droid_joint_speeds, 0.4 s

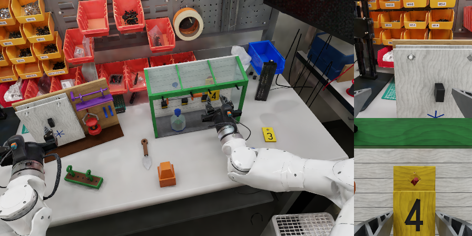R joints -5 -43 -27 -94 77 -35 -46, 677 -167 139, 99 12 10, 12 -99 0, 41. L joints 106 -43 -114 -132 -65 32 42, 505 438 211, 93 33 -16, 33 -94 0, 82. Camera -8 10 774, 69 -3 -73, -8 -100 -3

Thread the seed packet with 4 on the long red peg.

[-0.06, -0.05, 0.00, 0.13, -0.08, -0.14, 0.04, 1.00, 0.00, 0.00, 0.00, 0.00, 0.00, 0.00, 0.00, 0.00]
